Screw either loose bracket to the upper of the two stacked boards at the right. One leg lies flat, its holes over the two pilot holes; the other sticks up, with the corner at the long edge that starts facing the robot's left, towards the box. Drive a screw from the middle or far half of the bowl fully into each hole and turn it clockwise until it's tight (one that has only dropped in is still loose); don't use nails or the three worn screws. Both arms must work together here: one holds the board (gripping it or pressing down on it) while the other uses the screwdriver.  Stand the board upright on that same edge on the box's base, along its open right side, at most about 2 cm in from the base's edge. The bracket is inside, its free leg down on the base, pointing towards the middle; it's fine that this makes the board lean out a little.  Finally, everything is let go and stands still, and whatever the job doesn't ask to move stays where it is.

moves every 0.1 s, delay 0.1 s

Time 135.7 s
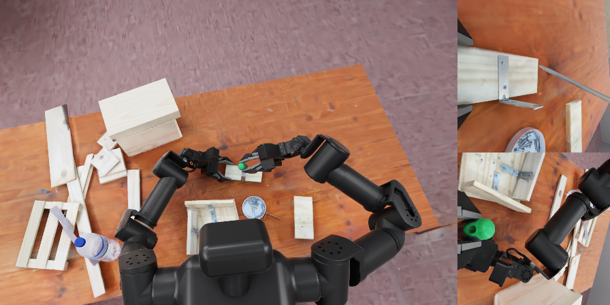C566 R510747343423564494474476594025e616727292 L499805361581558491488501401064e422758289

R504511468511487491490
R505512468511487491490e507496492
R505513467512486490490e506496492
R506515468511487491490
R507517468511487491490
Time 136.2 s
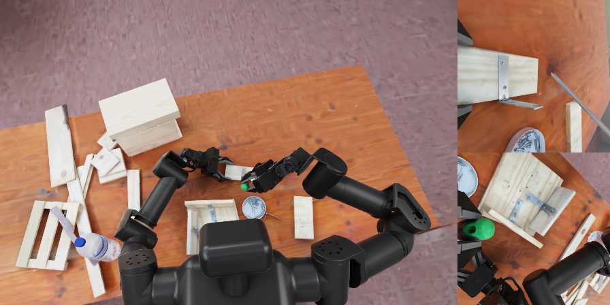C566 R512752328437577493448464578025e619723289 L499805361581558491488501401064e422758289

R508519470511487490490
R507519469511486490490
R507520471511486491490
R508521472511486491490
R508523473510487491490
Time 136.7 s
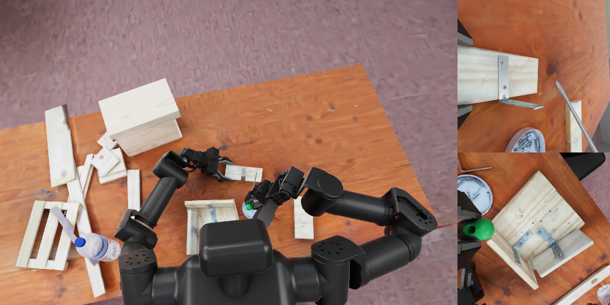C566 R515761315452588499426460554025e622721285 L499805361581558491488501401064e422758289

R507523473510487491490
R506524474510487491490
R506525475510486491490
R505526477509486491490
R504527478509487491490e493521494
